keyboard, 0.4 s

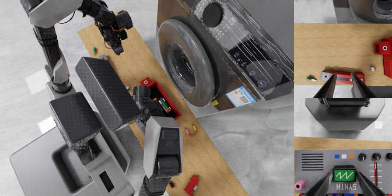R -23 736 86, -1 100 2, -57 -2 82, 43. L -159 672 410, 0 100 1, 52 0 -86, 24. Camera 1167, 0 97 23, 100 0 0

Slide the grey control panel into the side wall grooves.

R> d2 f7 w4 k1 e1 x16 L> x1
